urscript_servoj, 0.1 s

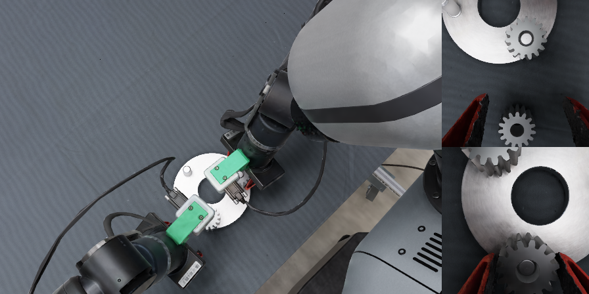R joints 5 164 -51 -44 -86 25, 242 26 35, 4 33 -94, 99 -11 0, 42. L joints -8 123 -32 37 70 -5, 223 181 67, 2 -34 -94, -100 -7 0, 62. Camera 122 193 805, 22 -22 -95, -70 -71 0
servoj([0.0908, 2.8546, -0.8919, -0.7672, -1.5084, 0.4326]) # right
rq_move(136) # right
servoj([-0.1426, 2.1420, -0.5502, 0.6430, 1.2285, -0.0895]) # left
rq_move(81) # left

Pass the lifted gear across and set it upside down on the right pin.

servoj([0.0754, 2.8481, -0.8981, -0.7850, -1.4975, 0.4187]) # right
rq_move(176) # right
rq_move(80) # left
